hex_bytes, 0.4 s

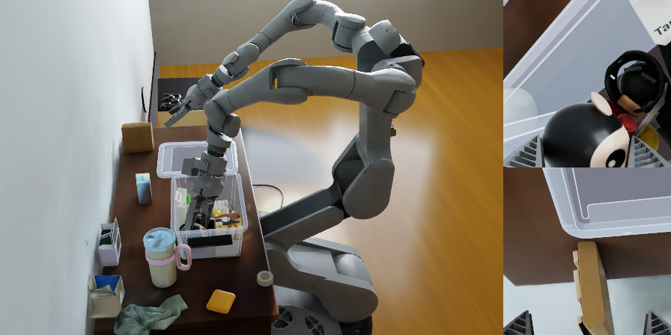R -311 1095 1938, -76 65 3, -4 -1 -100, 88. L -170 1153 1357, -26 88 -39, 49 47 74, 70. Camera 1242, 0 56 83, 100 0 0

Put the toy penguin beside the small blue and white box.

8008008008008008003FE81168D4B07F67FB7FC753
